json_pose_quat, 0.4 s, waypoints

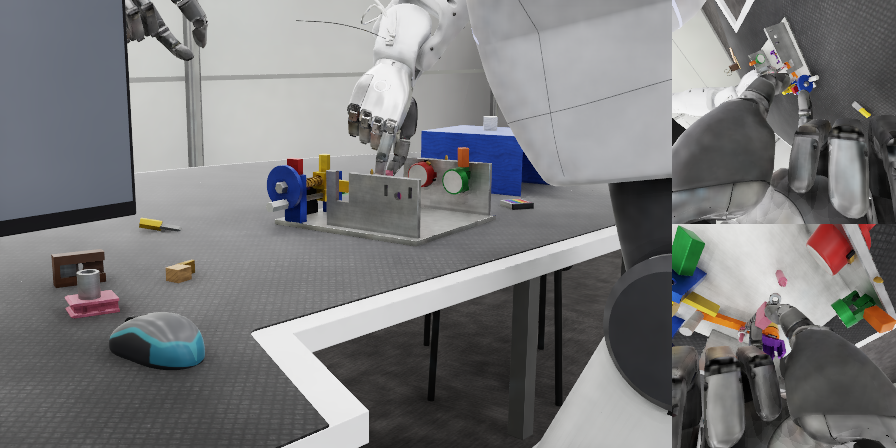R 406 -51 73, 18 -10 -98, 7 -99 11, 16, tips -48 -85 193, -47 -108 194, -28 -79 94, -8 -80 88, 11 -86 81. L 413 305 264, -43 -50 -75, 87 0 -50, 17, tips -47 85 188, -46 111 189, -26 85 90, -5 87 85, 13 92 75. Camera -397 926 251, 67 -72 -20, -73 -68 0
{"right": {"position": [0.406, -0.051, 0.073], "rotation": [0.053, 0.994, 0.041, 0.087], "gripper": 0.016, "thumb": [-0.048, -0.085, 0.193], "index": [-0.047, -0.108, 0.194], "middle": [-0.028, -0.079, 0.094], "ring": [-0.008, -0.080, 0.088], "little": [0.011, -0.086, 0.081]}, "left": {"position": [0.413, 0.305, 0.264], "rotation": [0.001, 0.613, 0.708, -0.352], "gripper": 0.017, "thumb": [-0.047, 0.085, 0.188], "index": [-0.046, 0.111, 0.189], "middle": [-0.026, 0.085, 0.090], "ring": [-0.005, 0.087, 0.085], "little": [0.013, 0.092, 0.075]}}

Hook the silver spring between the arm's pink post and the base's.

{"right": {"position": [0.405, -0.051, 0.069], "rotation": [0.054, 0.994, 0.044, 0.086], "gripper": 0.000, "thumb": [-0.048, -0.084, 0.193]}, "left": {"position": [0.413, 0.305, 0.263], "rotation": [0.000, 0.612, 0.708, -0.351], "gripper": 0.019}}
